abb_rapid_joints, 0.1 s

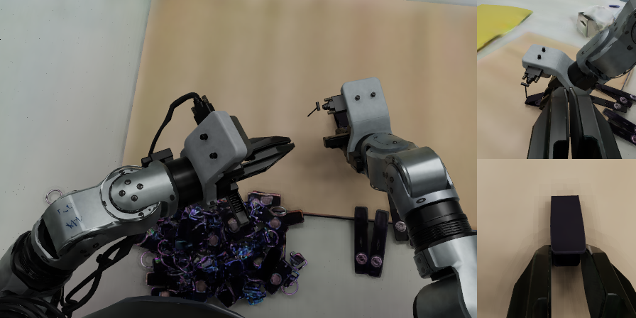R joints -69 -36 41 35 61 50 -1, 408 -132 19, 55 18 -81, 32 -95 0, 17. L joints -47 34 -18 -32 -55 53 -2, 305 -35 194, 53 -82 -21, -84 -54 1, 2. Camera 108 -15 695, 33 5 -94, 15 -99 0
T_ROB_R: MoveAbsJ [-68.5,-36.3,41.5,34.8,61.4,50.1,-1.2], vmax, fine, tool0;
T_ROB_R: g_MoveTo 17.4;
T_ROB_L: MoveAbsJ [-46.7,34.1,-17.6,-32.0,-55.3,53.3,-2.1], vmax, fine, tool0;
T_ROB_L: g_MoveTo 1.8;

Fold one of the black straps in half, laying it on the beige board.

T_ROB_R: MoveAbsJ [-68.5,-36.4,41.5,34.7,61.3,49.8,-0.9], vmax, fine, tool0;
T_ROB_R: g_MoveTo 0.0;
T_ROB_L: g_MoveTo 1.4;
